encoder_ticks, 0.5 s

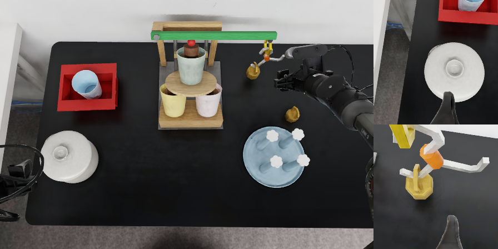R joints -3 118 -70 41 11 -49, 498 -298 149, 61 7 -79, 14 -99 2, 56. L joints 6 51 -45 -2 55 0, 228 314 327, 55 4 -83, 8 -100 0, 57. Camera 149 -6 859, 28 -1 -96, -2 -100 0
2011,3388,1256,2512,2170,1485,56,2111,2627,1532,2027,2670,2053,57

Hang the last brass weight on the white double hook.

1849,3414,1193,2582,2437,1059,57,2111,2627,1532,2027,2670,2053,58
